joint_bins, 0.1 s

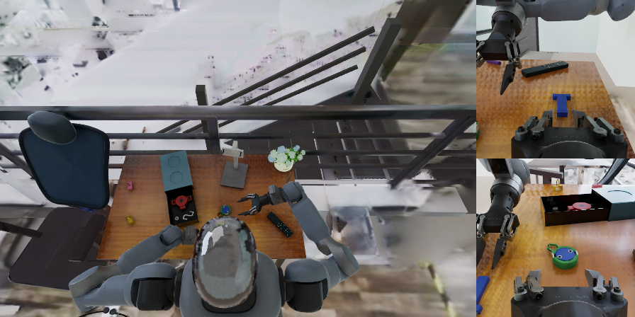R joints -39 54 -1 87 13 -7 -72, 410 -26 40, -6 86 -50, 100 7 0, 67. L joints 56 -32 18 -108 -28 -8 37, 268 1 23, 8 -94 -34, -100 -8 0, 31. Camera -94 -32 1268, 55 1 -84, -1 -100 -1

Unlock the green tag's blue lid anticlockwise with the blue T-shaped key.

135 129 120 123 131 133 128 164 128 128 128 128 128 128 128 79
